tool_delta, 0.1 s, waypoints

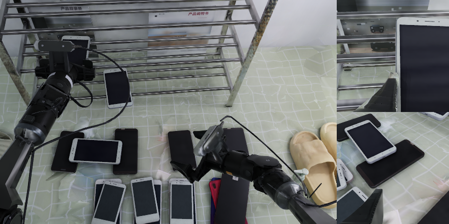R 95 751 363, -71 50 50, 57 -1 82, 100. L -218 652 565, -3 46 89, 100 1 2, 78. Camera 903, 5 84 54, 100 -6 0

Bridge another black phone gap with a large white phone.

R488519466484501508501 L501500498500501500482
